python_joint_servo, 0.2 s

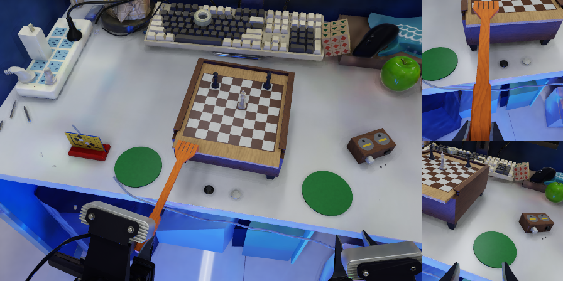R joints 40 46 2 34 29 -6, 264 -195 136, 97 18 -19, 21 -96 19, 31. L joints -70 69 33 -9 -48 -36, 226 85 137, 85 -17 -50, -20 -98 1, 15. Camera 75 -28 605, 57 8 -82, 13 -99 0
right.servo_j([0.706, 0.801, 0.034, 0.589, 0.509, -0.112])
right.gripper.move(0.031)
left.servo_j([-1.213, 1.202, 0.575, -0.163, -0.837, -0.631])
left.gripper.move(0.015)

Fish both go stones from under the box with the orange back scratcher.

right.servo_j([0.764, 0.976, 0.060, 0.767, 0.600, -0.199])
right.gripper.move(0.030)
left.servo_j([-1.078, 1.111, 0.534, -0.087, -0.704, -0.445])
left.gripper.move(0.000)
